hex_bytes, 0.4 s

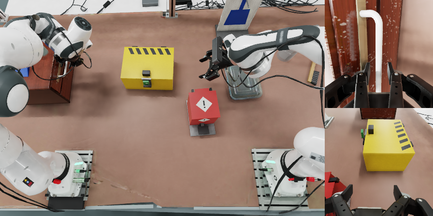R 149 867 496, -70 71 7, 9 0 100, 88. L -559 889 551, -61 79 -4, 79 61 3, 34. Camera 1038, -4 95 32, 100 5 0

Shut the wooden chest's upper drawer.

8008008008008008000178077C88238008008009C8
